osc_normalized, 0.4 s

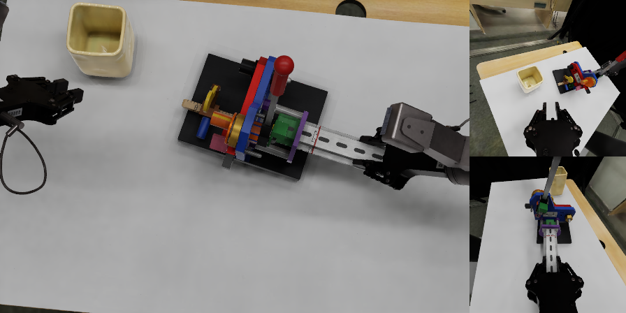R 379 -166 97, 16 68 -72, 98 -22 1, 26. L 402 240 172, 46 -55 -70, -46 -82 34, 22. Camera 149 -7 1087, 20 2 -98, 10 -99 0

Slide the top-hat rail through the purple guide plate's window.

[0.016, 0.070, -0.003, 0.000, 0.000, 0.000, 1.00, 0.000, 0.000, 0.000, 0.000, 0.000, 0.000, 0.34]
